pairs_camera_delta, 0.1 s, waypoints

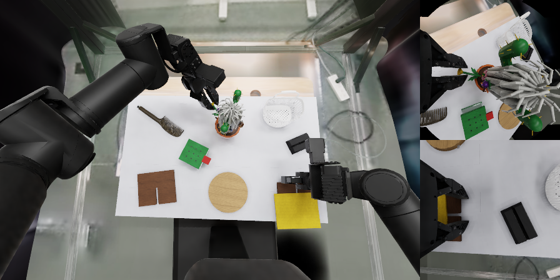R 322 152 695, 3 19 98, 100 2 -4, 60. L 10 -129 664, 40 44 80, -61 78 -13, 20. Camera 729, -3 -19 -98

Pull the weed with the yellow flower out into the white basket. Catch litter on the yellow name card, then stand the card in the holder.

R: position x=-1 y=+18 z=-7 rotation rx=+0.0 ry=-0.1 rz=-0.1 | L: position x=-1 y=-5 z=-14 rotation rx=-0.3 ry=+0.6 rz=-0.6 grip=-19
